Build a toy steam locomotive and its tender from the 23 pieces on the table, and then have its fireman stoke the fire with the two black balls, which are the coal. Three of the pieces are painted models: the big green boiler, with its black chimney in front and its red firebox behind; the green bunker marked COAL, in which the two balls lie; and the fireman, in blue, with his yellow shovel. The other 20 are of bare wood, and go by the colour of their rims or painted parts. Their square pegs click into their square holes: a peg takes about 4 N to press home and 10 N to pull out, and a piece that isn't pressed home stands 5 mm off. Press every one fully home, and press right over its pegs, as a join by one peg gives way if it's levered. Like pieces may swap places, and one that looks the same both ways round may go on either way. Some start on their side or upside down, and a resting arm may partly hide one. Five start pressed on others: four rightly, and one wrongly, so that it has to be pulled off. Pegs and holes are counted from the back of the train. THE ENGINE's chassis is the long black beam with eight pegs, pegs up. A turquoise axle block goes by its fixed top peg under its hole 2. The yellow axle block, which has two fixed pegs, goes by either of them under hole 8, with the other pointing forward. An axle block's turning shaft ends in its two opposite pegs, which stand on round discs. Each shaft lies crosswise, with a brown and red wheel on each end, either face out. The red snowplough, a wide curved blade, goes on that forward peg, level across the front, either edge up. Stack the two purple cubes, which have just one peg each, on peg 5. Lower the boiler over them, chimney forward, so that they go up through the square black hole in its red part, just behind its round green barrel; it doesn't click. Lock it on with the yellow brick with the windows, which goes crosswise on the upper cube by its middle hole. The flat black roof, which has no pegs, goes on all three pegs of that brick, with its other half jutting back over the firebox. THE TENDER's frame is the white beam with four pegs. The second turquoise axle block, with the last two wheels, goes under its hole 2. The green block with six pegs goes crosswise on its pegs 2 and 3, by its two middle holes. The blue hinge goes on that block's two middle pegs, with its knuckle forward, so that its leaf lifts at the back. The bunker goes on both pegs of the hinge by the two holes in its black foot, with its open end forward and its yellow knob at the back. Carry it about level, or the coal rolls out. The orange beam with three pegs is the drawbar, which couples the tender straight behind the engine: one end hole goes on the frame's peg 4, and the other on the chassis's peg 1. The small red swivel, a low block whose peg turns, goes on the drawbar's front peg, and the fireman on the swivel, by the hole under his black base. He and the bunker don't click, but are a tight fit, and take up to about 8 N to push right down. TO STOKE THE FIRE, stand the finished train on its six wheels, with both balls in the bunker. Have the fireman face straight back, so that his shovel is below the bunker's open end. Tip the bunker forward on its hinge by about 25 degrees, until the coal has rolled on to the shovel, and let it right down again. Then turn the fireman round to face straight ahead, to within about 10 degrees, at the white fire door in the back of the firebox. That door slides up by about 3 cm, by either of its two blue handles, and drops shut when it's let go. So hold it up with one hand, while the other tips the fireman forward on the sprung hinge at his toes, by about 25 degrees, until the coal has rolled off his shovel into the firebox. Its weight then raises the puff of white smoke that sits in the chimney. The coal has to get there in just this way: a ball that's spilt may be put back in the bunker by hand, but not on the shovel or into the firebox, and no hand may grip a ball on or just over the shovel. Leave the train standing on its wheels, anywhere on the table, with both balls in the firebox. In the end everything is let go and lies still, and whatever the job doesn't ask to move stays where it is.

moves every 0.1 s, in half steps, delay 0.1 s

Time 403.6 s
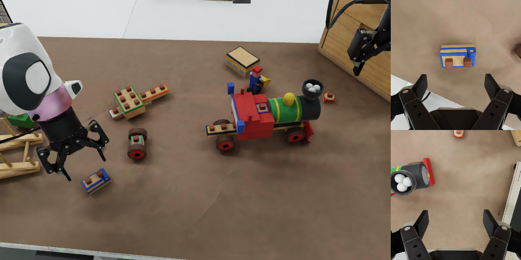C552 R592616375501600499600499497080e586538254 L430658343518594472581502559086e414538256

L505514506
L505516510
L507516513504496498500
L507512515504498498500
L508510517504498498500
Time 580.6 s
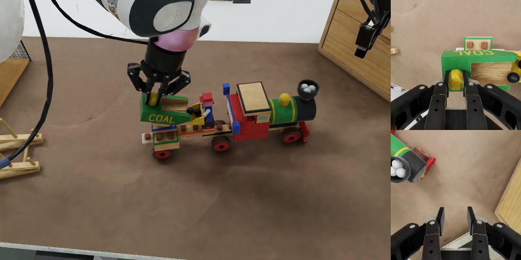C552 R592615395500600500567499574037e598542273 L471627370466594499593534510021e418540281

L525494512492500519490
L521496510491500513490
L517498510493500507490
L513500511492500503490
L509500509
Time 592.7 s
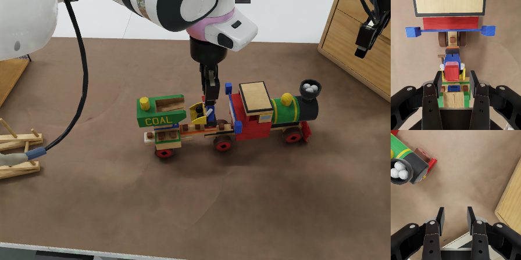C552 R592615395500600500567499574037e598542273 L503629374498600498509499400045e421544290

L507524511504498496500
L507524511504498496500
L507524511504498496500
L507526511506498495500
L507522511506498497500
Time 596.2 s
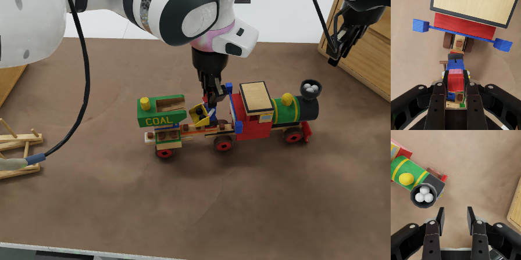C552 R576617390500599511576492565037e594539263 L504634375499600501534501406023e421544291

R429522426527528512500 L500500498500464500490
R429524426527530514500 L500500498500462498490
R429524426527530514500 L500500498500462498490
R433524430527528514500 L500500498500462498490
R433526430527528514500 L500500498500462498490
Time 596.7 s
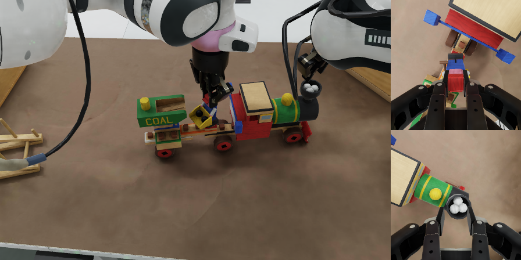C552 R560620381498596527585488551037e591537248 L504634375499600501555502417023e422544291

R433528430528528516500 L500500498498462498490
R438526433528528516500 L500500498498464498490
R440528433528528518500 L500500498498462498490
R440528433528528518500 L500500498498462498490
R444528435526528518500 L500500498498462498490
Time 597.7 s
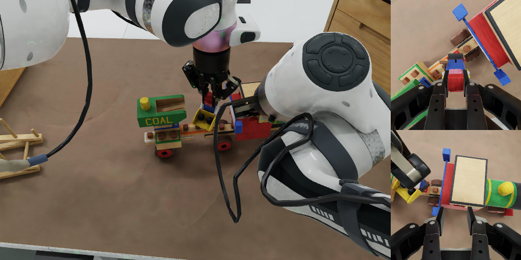C552 R527628362491584554597496522037e583539227 L504634375498600501587502450023e422544290

R502516480514516505500 L500500498498480496490
R500516482514514505500 L500500498498480496490
R501516484514512503500 L500500498498482496490
R505516486512512501500 L500500498498484496490
R511514489512510501500 L500500498498488496490
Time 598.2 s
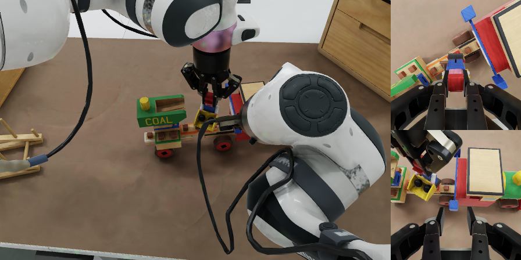C552 R521631357491581559599500516037e579541223 L504634375498600501592503461023e422544290

R513512493512510501500 L500500498498490496490
R516510495510508501500 L500500498498490496490
R518510494510508499500 L500500498498490496490
R520510498510508499500 L500500498498492496490
R524508502508508499500 L500500498498478496490
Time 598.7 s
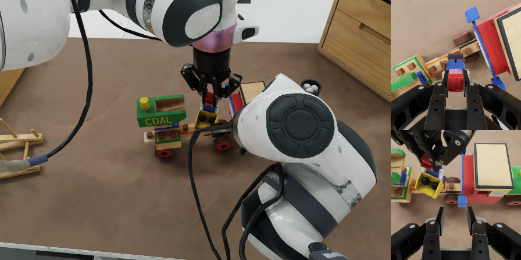C552 R517632355491579561599501514037e577542221 L504634375498600502594503466023e422544290

R528508503508506497500 L500500498498464496490
R531506505508506497500 L500500498498452496490
R531506505508504497500 L500500498498446496490
R529506505508504497500 L500500498497444494490
R526506502506504497500 L500500498497444494490
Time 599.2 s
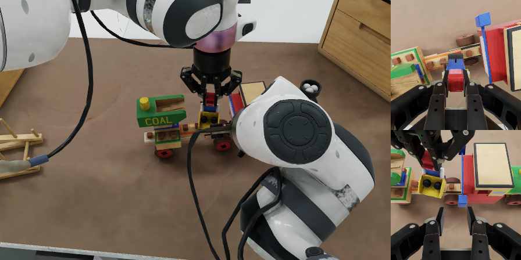C552 R518632355491578562599501512037e576543220 L504634375498600502599503490023e423544290

R518502500 L500500498497444494490
R508500499 L502500498498442496490
L502500498498442496490
L502500498498442496490
L502500498497444494490
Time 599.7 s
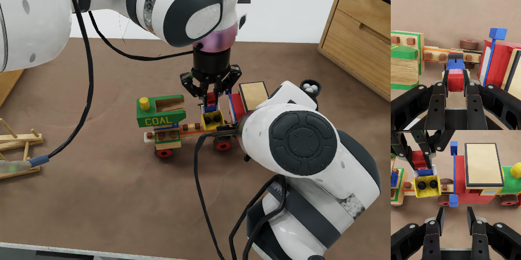C552 R521633355494576564599499511037e575544217 L504634375498600501597502525023e423544290

L502500498497444494490
L502500498497442494490
L502500498497442494490
R496500500 L504500498498442496490
R496500500 L504500498498444496490
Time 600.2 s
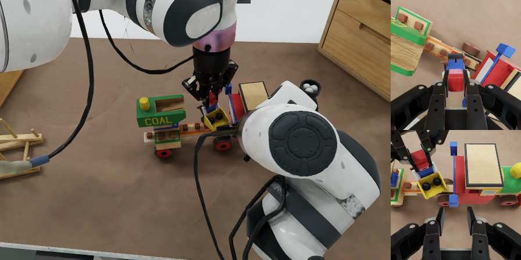C552 R521633355494576564599499511037e574544217 L504634375498600501582501557023e423544289

R496500500 L504500498498444496490
R496500500 L504500498497442494490
R496500500 L502500498497442494490
R496500500 L502500498497442494490
R496500500 L502500498498444496490
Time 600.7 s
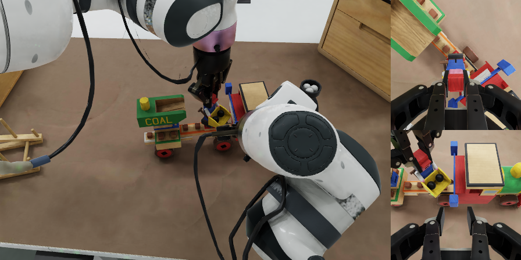C552 R521633355494576564599499511037e575544217 L504634375498600501557500582023e424544289

L502500498498444496490
L502500498498442496490
L502500498498442496490
L502500498497442494490
L502500500497444494490
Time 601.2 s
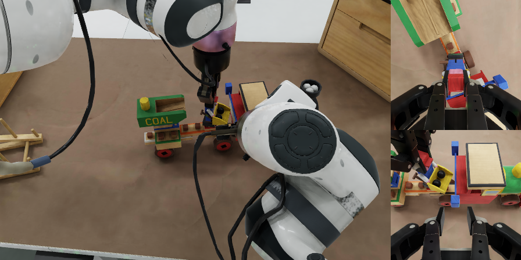C552 R521633355493577564599500510037e575544218 L504634375498600501525499597023e424544289

L502500498498444496490
L502500498498444496490
L502500498498460496490
L502500498498476496490
L502500498498488496490
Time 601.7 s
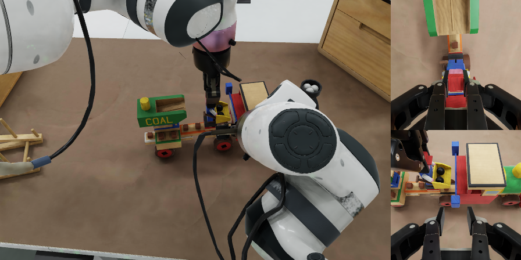C552 R521633355493577564599500511037e575544218 L505634375498600501494499600023e424544289

L502500498498492496490
L502500498498496496490
hold
hold
hold
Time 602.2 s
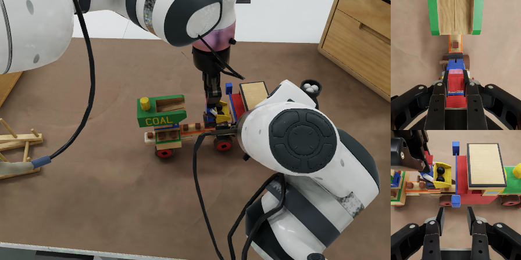C552 R520633355493577564599500511037e575544218 L504634375499600501489499599023e424544289

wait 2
L504500498
L504500498
R501514512
R500526520
R500528524
R497530528
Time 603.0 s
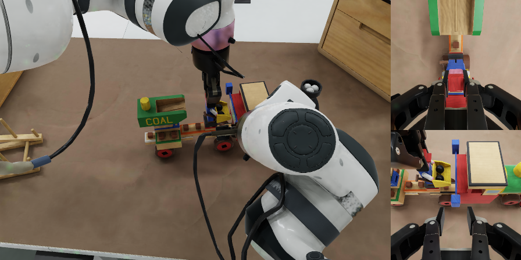C552 R521634356493577563599500511037e574544219 L505634375500600500489500599023e424544289

R495526531
R491522531
R491518529
R490512525
R490510523
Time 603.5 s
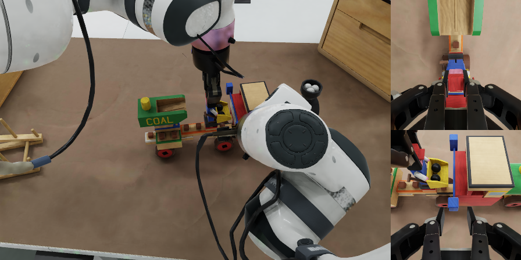C552 R521639359493578562599500511037e571543224 L505634375500600500489500599023e424544289

R488510521
R488510521
R490510521
R492506517
R491502515
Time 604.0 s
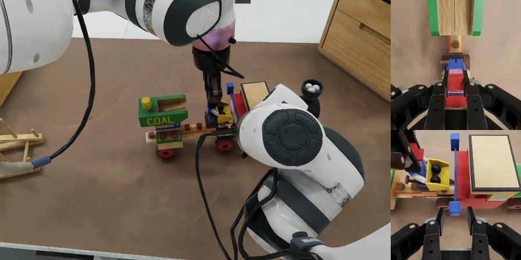C552 R521641361493578562599499511037e569543227 L505634375500600500490500599023e424544289

R491500511
R491498511
R491498511
R491498511
R493500509
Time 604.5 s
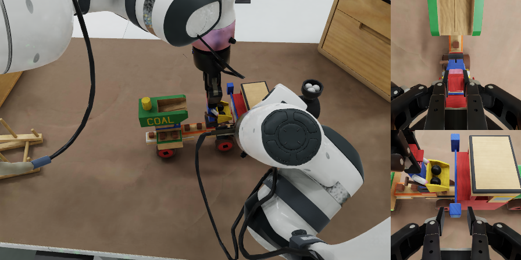C552 R521642362493577563599500511037e569543228 L505634375500600500490500599023e424544289

R494500505
R498500502500500500463
R498500500500500500463
R500500500500500500464
R500500500500500500482
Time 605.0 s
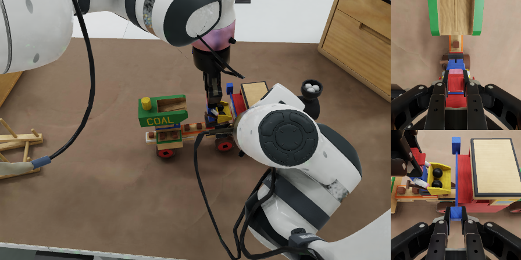C552 R520642363493577564599500511017e568543229 L505634375500600500490500599023e424544289

R500500500500500500483
R502500500500500500483
R502500500500500500483
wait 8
R500490500
R500478500
R500468500
R500460500
R500456500
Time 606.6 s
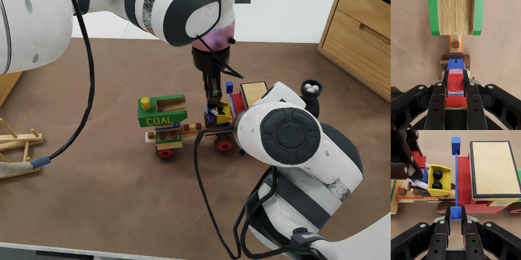C552 R520640363492577564599501511016e569543229 L505634375500600500490500599023e424544289

R500454500
R500462500
R500470498
R500478498
R500482498
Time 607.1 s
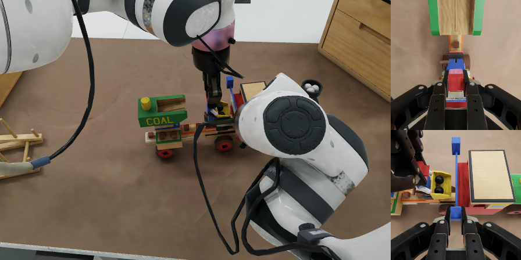C552 R520636363492577564599501511016e572542227 L505634375500600500490500599023e424544289

R500484498
R500484498
R500486498
R500490498
R500494498
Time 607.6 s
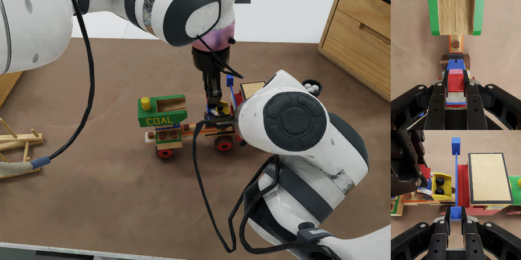C552 R520634363492577564599501511016e572542227 L505634375500600500490500599023e424544289

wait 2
R500504498
R500506498
R500506498
R500506498
R500506498
R500506498
R500506498
R500506498 L502498500499500506490
R500506498 L506498499499500512490
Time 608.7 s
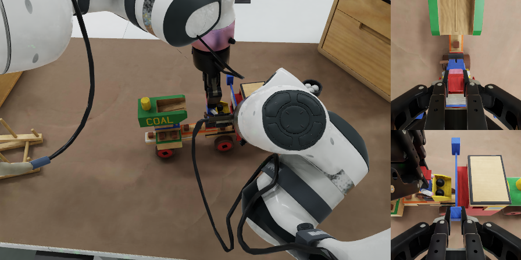C552 R520633363493577564599500511016e572543225 L505634375500600500490500599023e424544289

R502504498 L510498501498500518490
R504504500 L516498505496496522490
R506504501 L519498506496496522490
R508504503 L523498508496494522490
R508502503 L523498510496494522490
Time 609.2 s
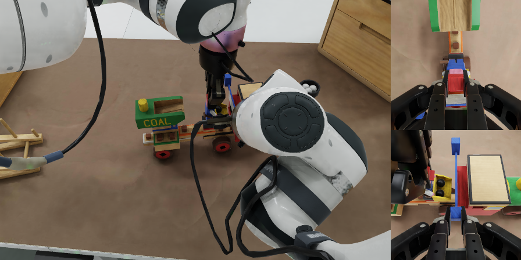C552 R519633362492577564599500512017e572543225 L505634374490599500492499600023e427546291

R508502503 L523498510496494524490
R508502503 L523500510496494524490
R508500503 L523500510496494524490
R508500503 L521500510496494524490
R506500503 L521500510496494524490
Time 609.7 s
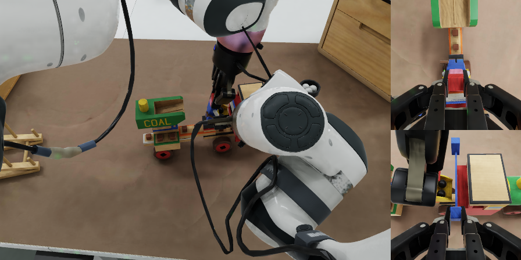C552 R519634362492577563599500512017e572542226 L507634374476597499492499600023e434552297

R506498503 L519500510496492524490
R504498504 L519502510496492524490
R502498502 L517502510496492524490
R502496502 L517502510498494526490
R500496502 L513502509498494520490e564562518
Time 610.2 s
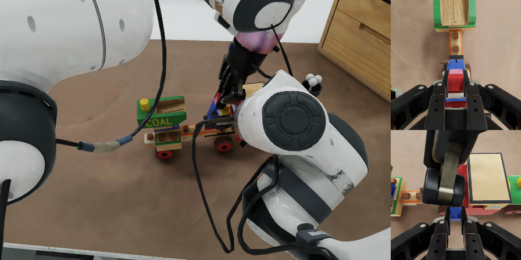C552 R520634362493577563599500511017e572542226 L510634375464593497492500600023e442560303

R500496502 L509502509499494514490
R500496502 L507500509501494508490
R500496502 L505500508500496504490
R498496502 L503500508
R498496500 L501500508
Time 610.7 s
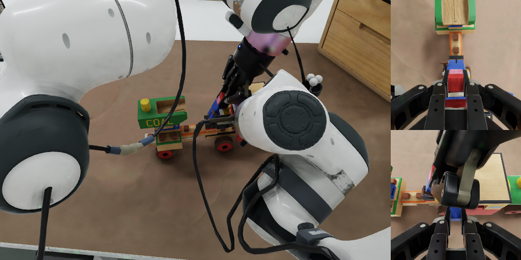C552 R520634363493577563599500511017e572542226 L511634375458590496491500600023e448565304

R498496500 L501500508
R498496500 L501500506
R498496500 L501500506
R496498500 L501500506
L500500504
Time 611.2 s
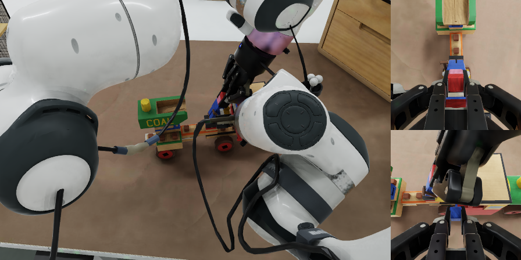C552 R520634363493577563599500511016e572542226 L511634375457590495489500599023e449567305

hold
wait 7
L494500503503500488490
R496498500 L488498501504500476490
R496498500 L482498500505500463490
R496498498 L478498498506502457490
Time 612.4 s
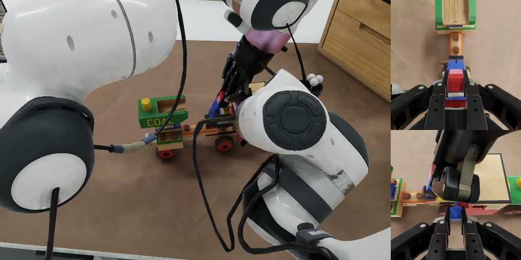C552 R521634363493577564599500510016e572543226 L511634376461592495489501599023e447564304

R494500497 L473500492508502455490
R494500497 L473502488510502455490
R493500495 L474502482510502457490
R493502495 L476502482510502459490
R494502497 L478508482509502465490
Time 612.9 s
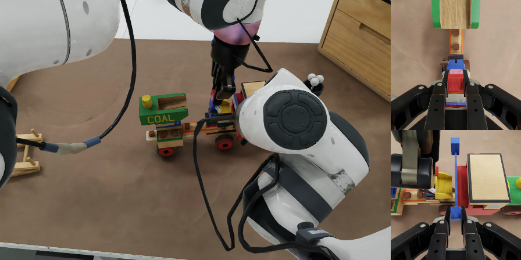C552 R521633363493577564599500510016e572543226 L507634377484599496488502599023e433551297

R496502496 L482512484509502469490
R498502496 L491518485508502477490
L495522486507502485490
R500514498 L499522488505502489490
R500524498 L503522490503500494490
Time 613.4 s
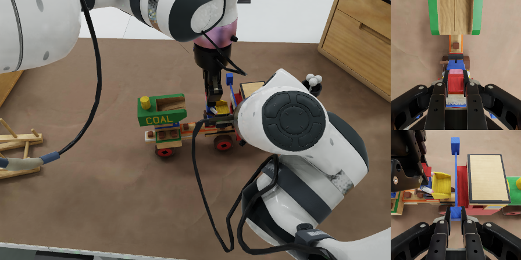C552 R520633363493577564599500511016e572543226 L505634376497600499489500599023e426545290

R502530498 L503522490501500494490
R504536500 L505516491
R506538499 L509512491501500494490
R508538499 L509508491501500494490
R508536499 L509502491501500494490
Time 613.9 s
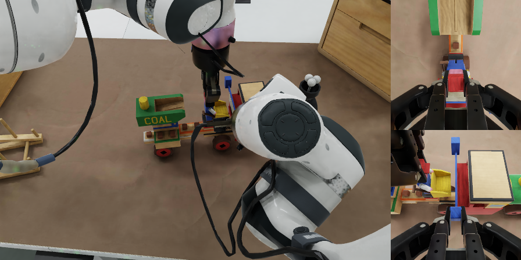C552 R519636363493576564599500511016e570543227 L504634376498600500489500599023e425545289

R508532499 L509500491501500494490
R508530499 L509500491501500494490
R508528499 L509500491501500494490
R508524499 L509500491501500494490
R508520499 L509500491501500494490
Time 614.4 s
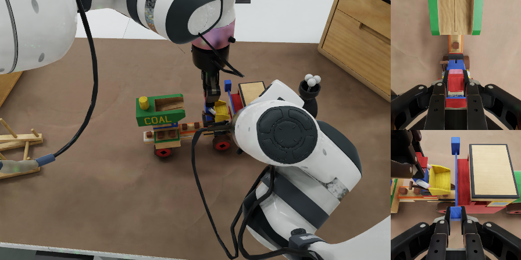C552 R519639363493576564599500511017e569543228 L504634376498600500489500599023e425545289

R508516499 L509500491501500494490
R508514499 L509500491
R506514499 L509500491
R504510500 L507500493
R502506500 L505500493
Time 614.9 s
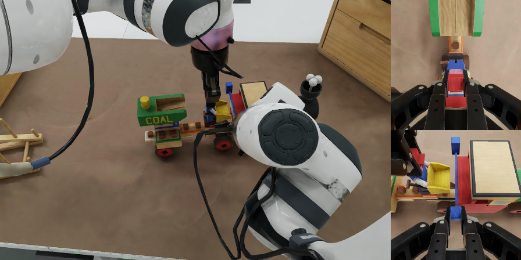C552 R520641363493577564599500511017e569543229 L504634376500600501489499599023e424544288

L501500494
L502500496
L502500496
L502500496
L502500496
L502500496
L502500496
L502500496
L502500496
L502500496
R498498500500500500516 L502500496498500500516
R498498500500500500516 L502500496498500500516
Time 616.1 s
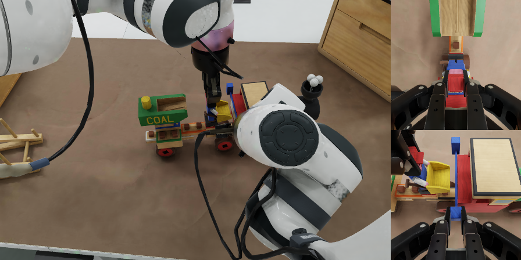C552 R520642363493577564599500511017e569543229 L505634376501600501489499599023e424544288

R498498500500500500516 L502500496498500500516
R498498500500500500508 L496500500500500502509
R502496502 L487500509
R502496504 L485500511
R502496504 L485500511
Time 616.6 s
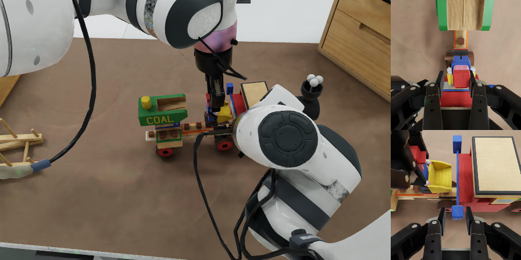C552 R520642362493577563599500511032e569543229 L507634374502600499490501599039e425544288

R502496504 L487500511
R502496504 L491500511
R502496502 L495500509
R504496502 L498498504
R504498502
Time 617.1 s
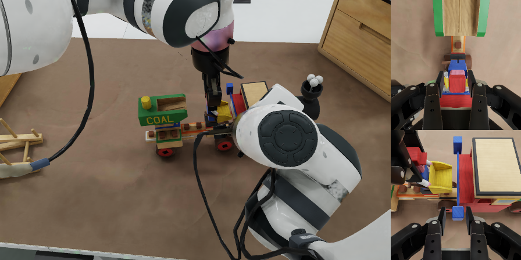C552 R519642362493577564599500511032e569543229 L505634375501600500489500599039e424544288

hold
hold
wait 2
R502476480 L502462500
R504452461 L502422500
R509434443 L488404501500512500500
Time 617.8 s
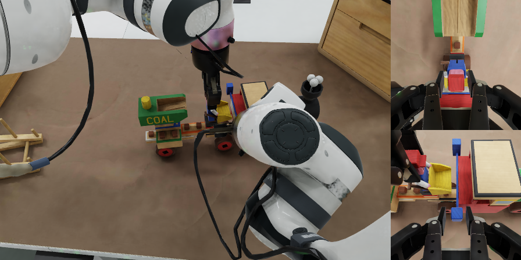C552 R520640362492577564599501511032e570543228 L505632375500600500489500599039e424544287

R512424431 L474400500500526500500
R542438450496502498500 L450428501500534500500
R572452475490502499500 L430454504498536500500
R592468499484504499500 L422474505496536498500
R599482511478502498500 L412488502496534498500
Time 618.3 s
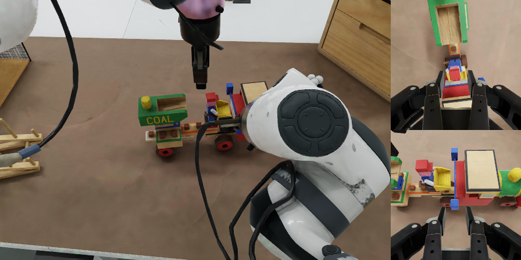C552 R524627356493578562600501510032e580543218 L498616376499600502505498600039e421542283

R594490513472502501500 L407496497496532496500
R584490514470502501500 L405500491496532496500
R551492507476500502500 L430502486495524494500
R543492510476498502500 L428502485497522494500
R545496512472498503500 L426504485497522494500
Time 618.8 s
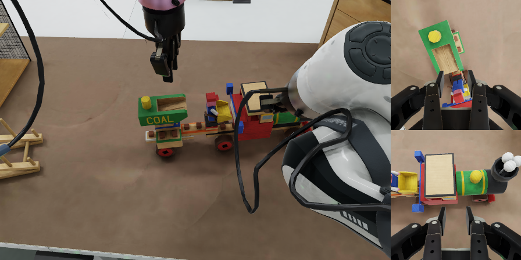C552 R542623360497585552600501505032e586541218 L481614378497600501524499597039e416539278

R558492517468498503500 L415504488497526494500
R541494514474498504500 L435506490497520492500
R544494518474498504500 L431506492497520492500
R546496520472498505500 L429508493497520492500
R558494523470500503500 L419508493499524492500
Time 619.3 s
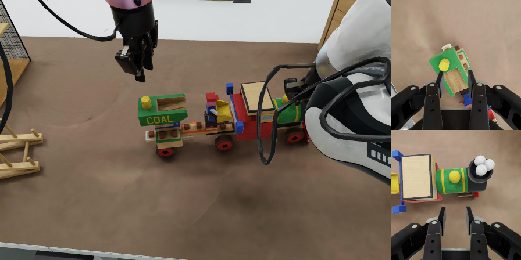C552 R554620363498591540600501503032e589540223 L467613378497600501536501593039e412538272

R544496520476500504500 L439508494499518492500
R548496524474500504540 L435508494499518492540
R552498523472500503540 L433508494499520492540
R565494526468500503540 L421510497499524492540
R549496526476500502540 L440510498501518492534
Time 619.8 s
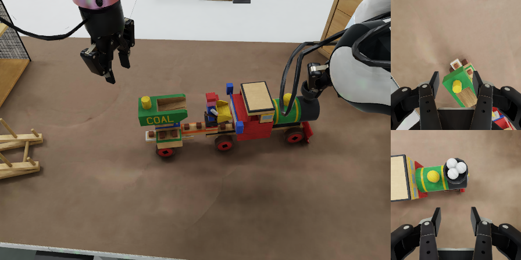C552 R566618366499596527600501500054e590538230 L452613379496600500548502588060e409537268

R553496529476500502527 L438510498501518492522
R557498529474500500514 L434510498501520492509
R563496528472498499500 L428510501501524494500
R555496529476498500500 L440510502503520494500
R549498530480498500500 L446510501503516494500
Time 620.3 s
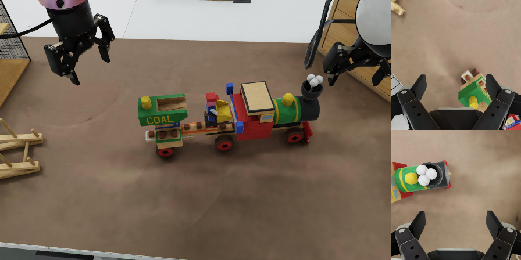C552 R579616369499599514600501496087e592537240 L437613379497600498558503581088e406537265

R541500526482498500500 L454510502504514496500
R536502521484496499500 L460510504504512496500
R530500517486496499500 L464510505506510495500
R526502516490496499500 L468510505506510495500
R519502512490496499500 L474508504506508497500
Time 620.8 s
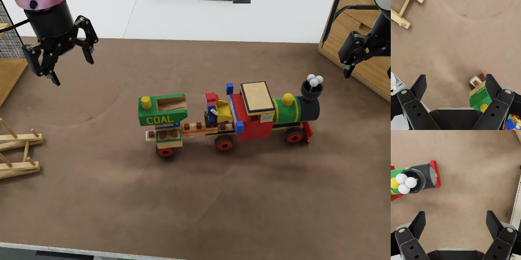C552 R587615373500600505600500495087e594537248 L428614379498600498564503577088e404537263

R517502510492496501500 L478508506506506497500
R515502509492496501500 L481508508506506497500
R515502509492496501500 L481508508506506497500
R515502509492496499500 L479510508506506497500
R511504507492494501500 L485510507506506497500
